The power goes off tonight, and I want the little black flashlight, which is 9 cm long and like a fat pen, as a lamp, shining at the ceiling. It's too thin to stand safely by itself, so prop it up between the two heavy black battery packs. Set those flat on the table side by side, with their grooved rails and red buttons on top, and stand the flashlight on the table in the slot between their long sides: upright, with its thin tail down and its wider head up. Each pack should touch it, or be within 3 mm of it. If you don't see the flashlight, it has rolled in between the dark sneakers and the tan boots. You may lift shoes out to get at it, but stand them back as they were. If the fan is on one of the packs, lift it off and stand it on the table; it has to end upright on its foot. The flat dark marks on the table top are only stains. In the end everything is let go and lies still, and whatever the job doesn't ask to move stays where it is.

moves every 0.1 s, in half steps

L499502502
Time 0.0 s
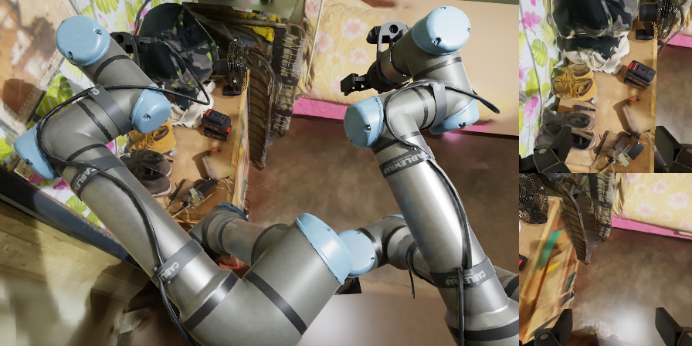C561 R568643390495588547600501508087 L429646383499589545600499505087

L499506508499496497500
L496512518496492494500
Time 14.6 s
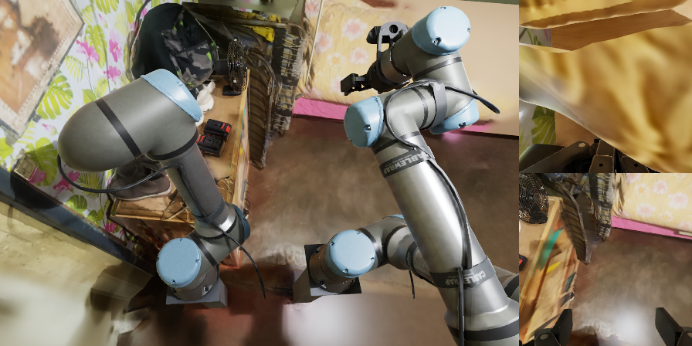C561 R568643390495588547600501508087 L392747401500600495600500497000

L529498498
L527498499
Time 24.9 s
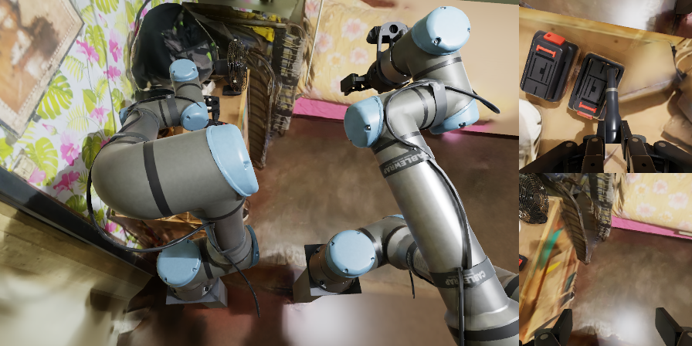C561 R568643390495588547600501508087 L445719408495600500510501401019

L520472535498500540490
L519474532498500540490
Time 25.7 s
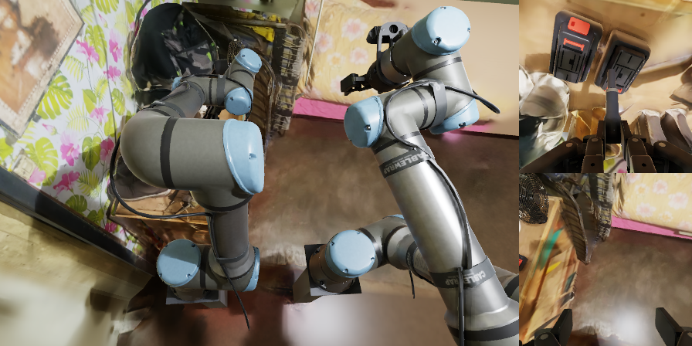C561 R568643390495588547600501508087 L451710419446584497508501400019

L513478525496502540490
L512480523498500540490
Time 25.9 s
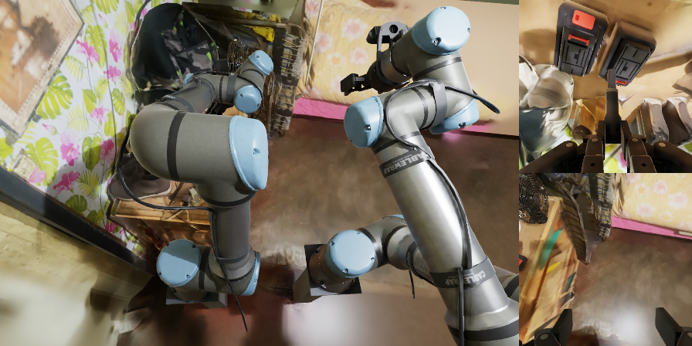C561 R568643390495588547600501508087 L452708421436577496507501400019

L510482522498500540490
L510484517497502542490
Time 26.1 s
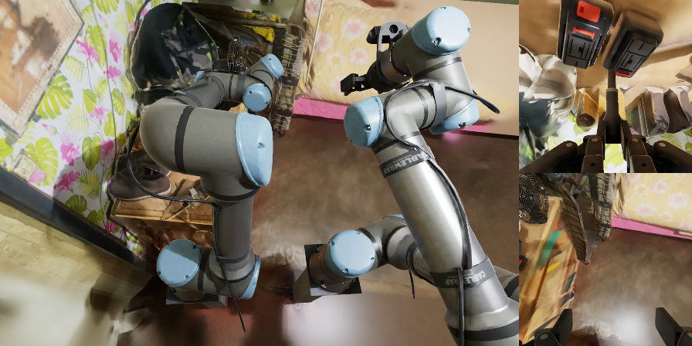C561 R568643390495588547600501508087 L453706423427568495507501400019

L508484517495502541490
L505490509497502527490
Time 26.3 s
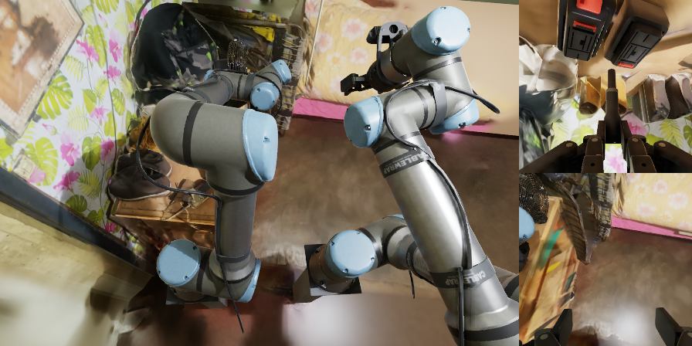C561 R568643390495588547600501508087 L454705424419558495506500400019

L502496505500500511490
hold
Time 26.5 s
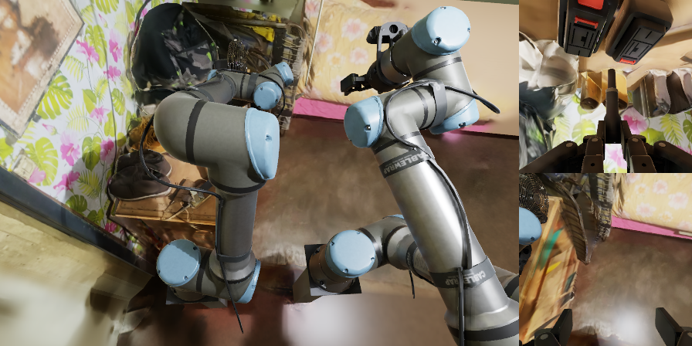C561 R568643390495588547600501508087 L454705425417556495506500400019

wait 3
L498528504
L498588505
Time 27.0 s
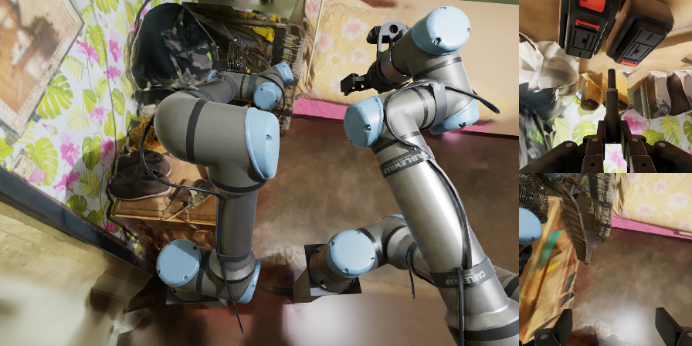C561 R568643390495588547600501508087 L454707425417556495506500400019

L496644500
L496636494
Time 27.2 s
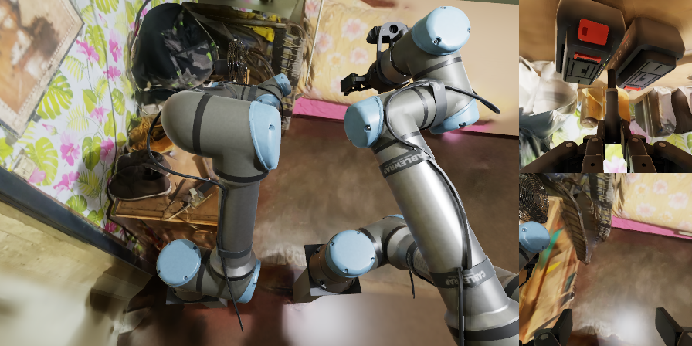C561 R568643390495588547600501508087 L454720425417556495506500400019

L496576494
L499522497
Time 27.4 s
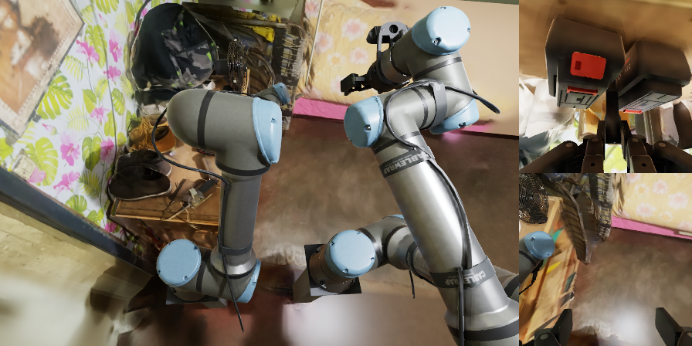C561 R568643390495588547600501508087 L454726425417556495506500400019

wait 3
L498504499
L498504499
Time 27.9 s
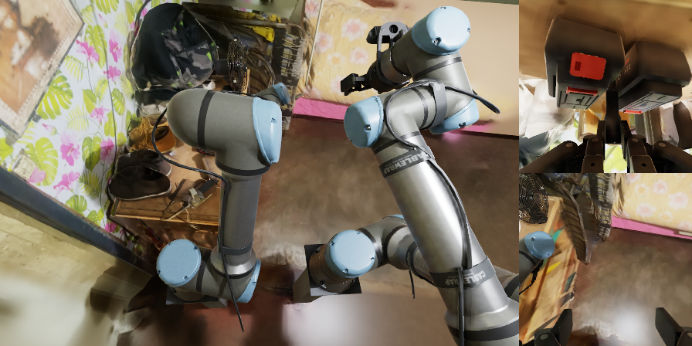C561 R568643390495588547600501508087 L454726425417556495506500400019

L498506499
L496506498
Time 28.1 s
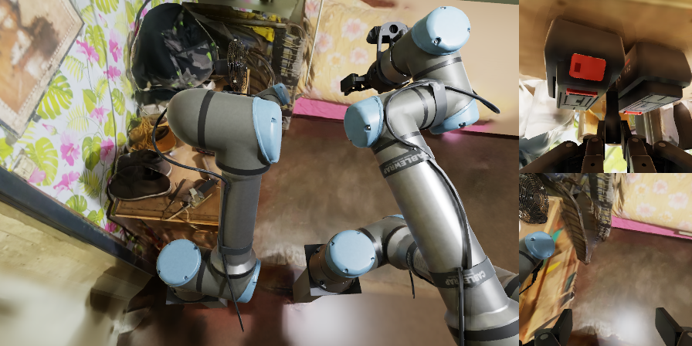C561 R568643390495588547600501508087 L454727425417556495506500400019

L496506498
L496506498
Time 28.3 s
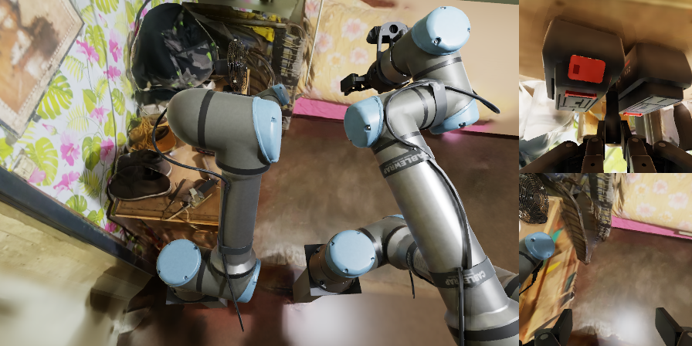C561 R568643390495588547600501508087 L453727425417556495506500400019

L498506499
L496506498
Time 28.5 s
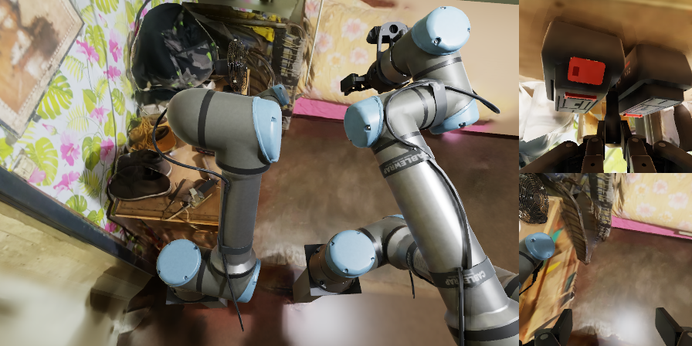C561 R568643390495588547600501508087 L453728425417556495506500400019

L496506498
L496506498500498500490
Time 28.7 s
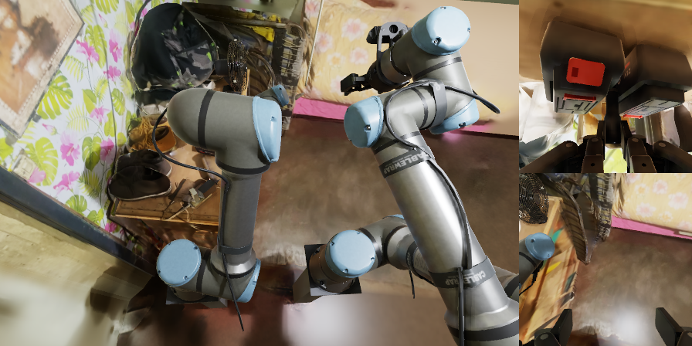C561 R568643390495588547600501508087 L453728424417556495506500400019

L496506498
L496506500
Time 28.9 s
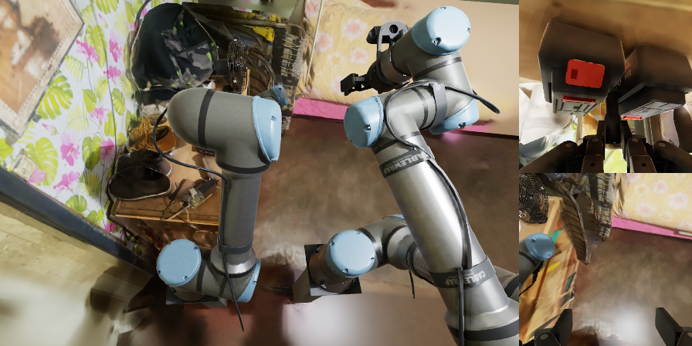C561 R568643390495588547600501508087 L453729424417556494507500400019

L497506501
L498506499
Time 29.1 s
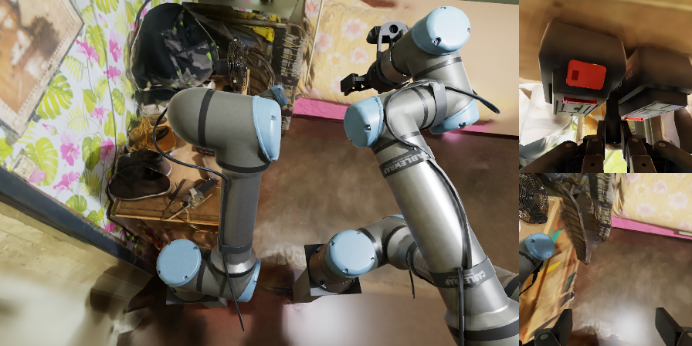C561 R568643390495588547600501508087 L452729425417556494507500400019

L498506499
L498506499
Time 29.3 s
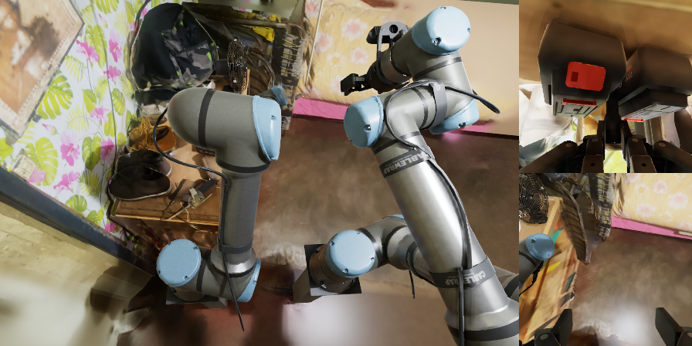C561 R568643390495588547600501508087 L452730425417556494507500400019

L498506499
L501506498
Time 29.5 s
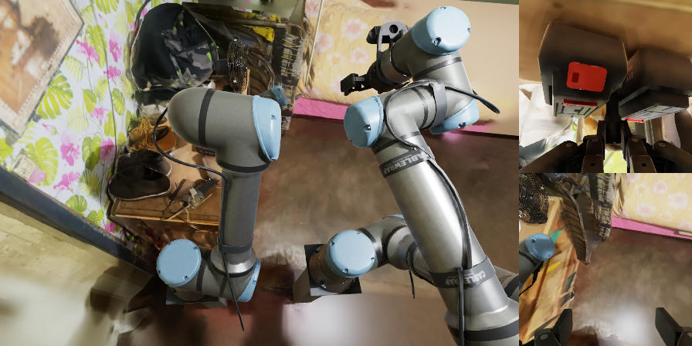C561 R568643390495588547600501508087 L452730425417556495507500400019

L500500500
hold
L500498500
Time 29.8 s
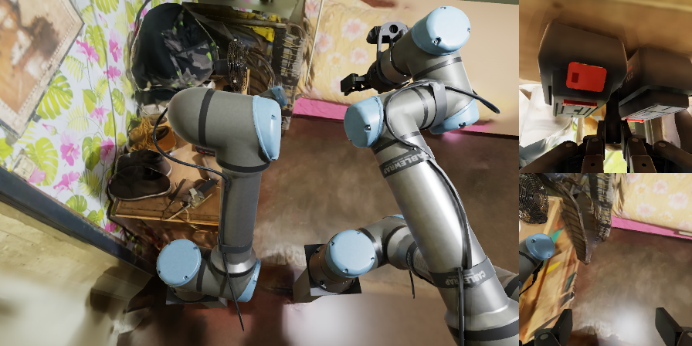C561 R568643390495588547600501508087 L452730425417556494507500400019

hold
hold
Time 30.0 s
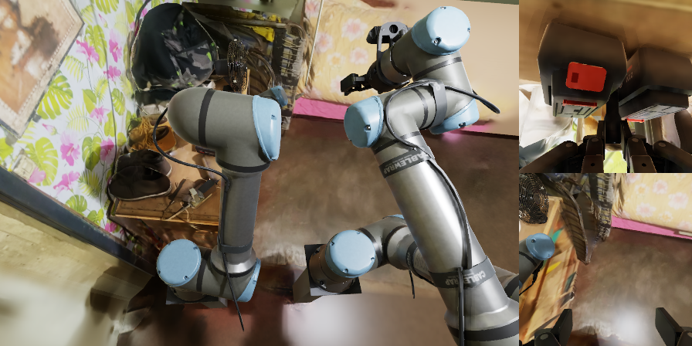C561 R568643390495588547600501508087 L452730425417556494507500400019

L500498500500500500514
L500498500500500500513
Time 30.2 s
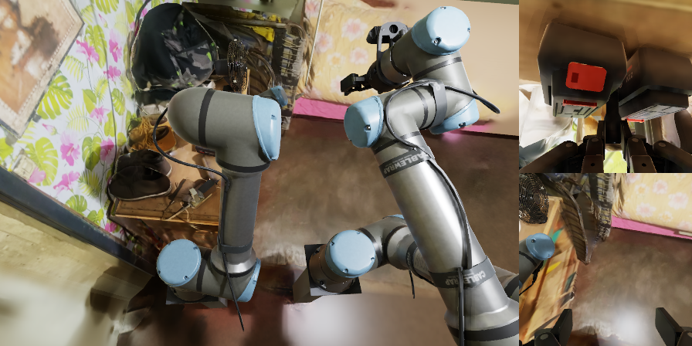C561 R568643390495588547600501508087 L452730425417556494507500400022

L500498500500500500513
L500498500502500501506
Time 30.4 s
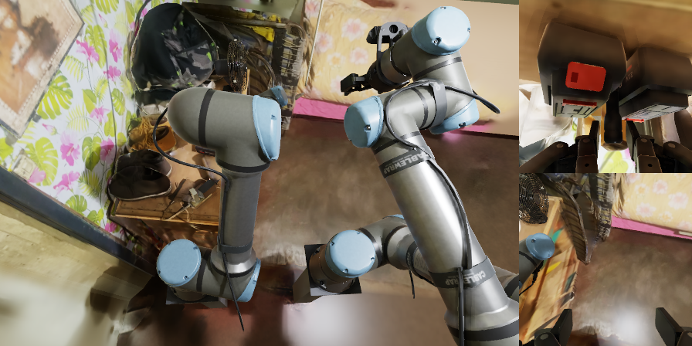C561 R568643390495588547600501508087 L452730425417556494507500400032

L502498501
L504496500
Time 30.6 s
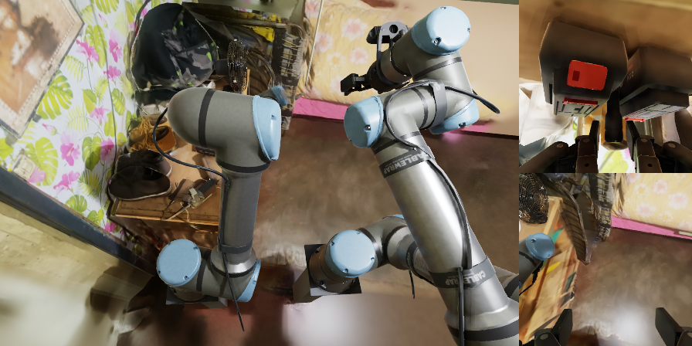C561 R568643390495588547600501508087 L452729425417556495507501400032

L511492500
L515488500
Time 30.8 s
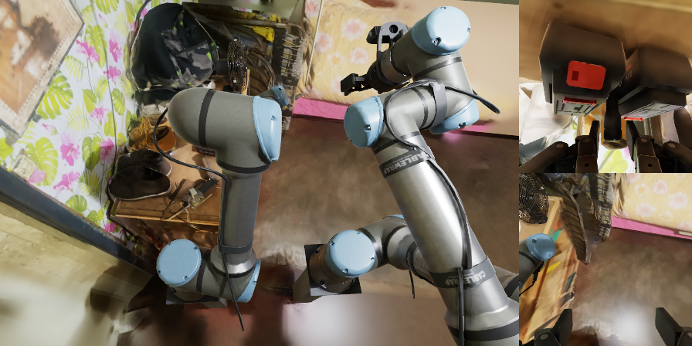C561 R568643390495588547600501508087 L453729424417556495507500400032

L511466500
L504446500
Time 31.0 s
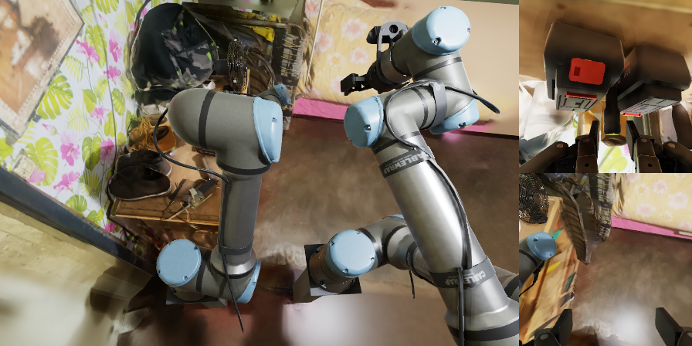C561 R568643390495588547600501508087 L454726424417556495507500400032

L499430502
L499430502
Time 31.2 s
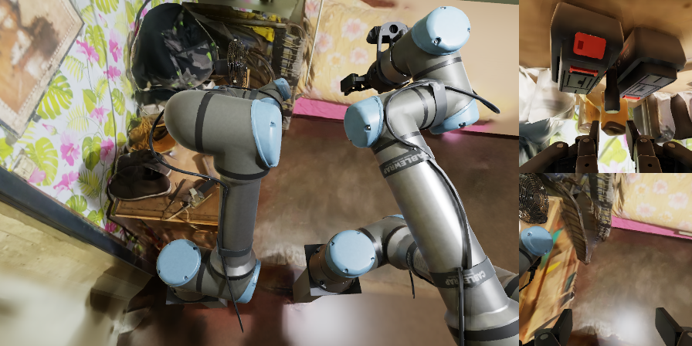C561 R568643390495588547600501508087 L454721425417556495507501400032

L500456500
L500480500
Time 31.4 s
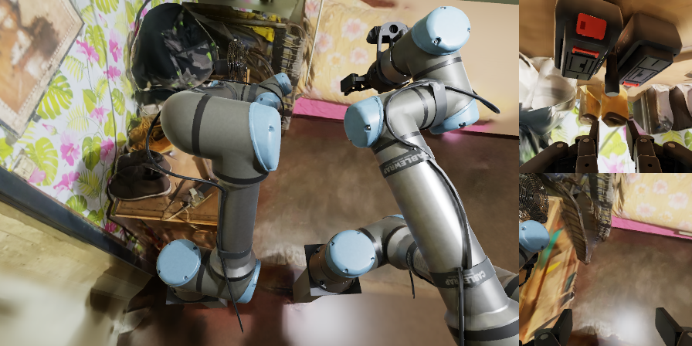C561 R568643390495588547600501508087 L454715425417556495507501400032

hold
hold
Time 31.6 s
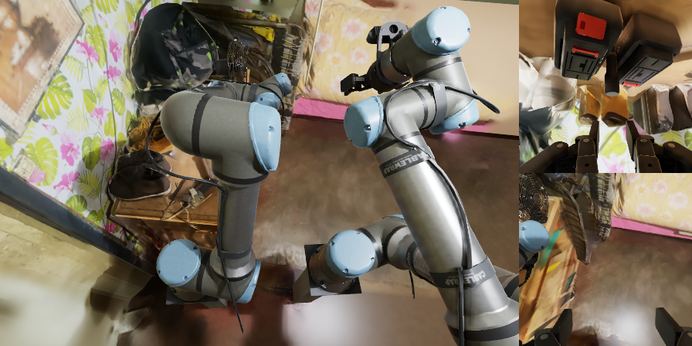C561 R568643390495588547600501508087 L454715425417556495507501400032

hold
hold
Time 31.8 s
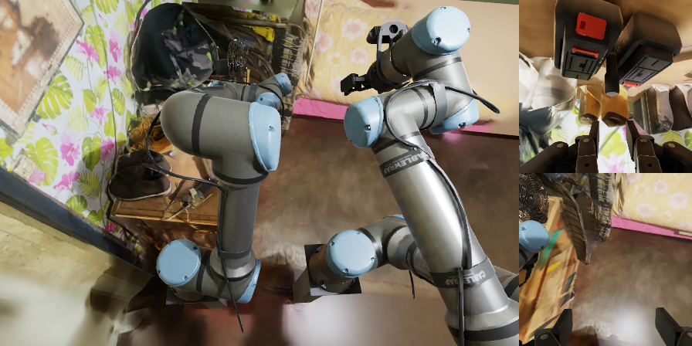C561 R568643390495588547600501508087 L454715425417556495507501400032

hold
hold
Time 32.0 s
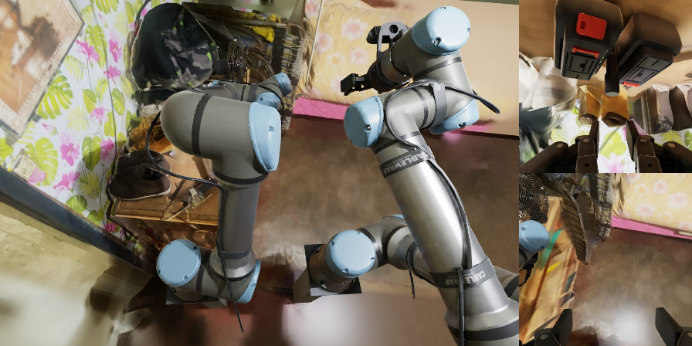C561 R568643390495588547600501508087 L454715425417556495507501400032

hold
hold
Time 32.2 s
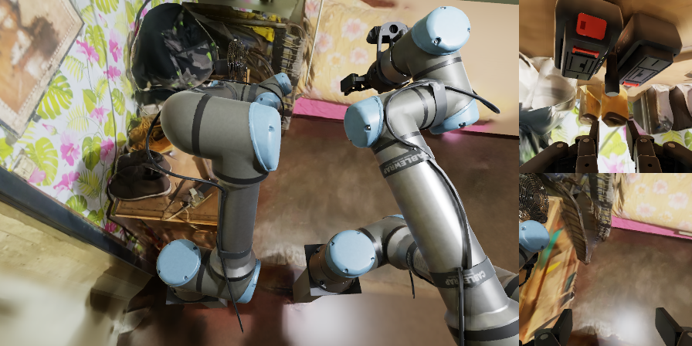C561 R568643390495588547600501508087 L454715425417556495507501400032

hold
hold
